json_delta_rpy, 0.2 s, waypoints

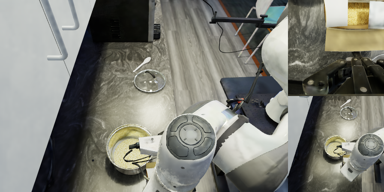R 626 390 149, 1 -1 -100, -100 -6 -1, 0. Camera 697 523 739, -3 -65 -76, -100 5 0

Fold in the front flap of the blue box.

{"arm": {"position": {"x": -2.0, "y": -38.5, "z": 19.8}, "rotation": {"roll": -1.1, "pitch": 0.1, "yaw": 0.0}}}
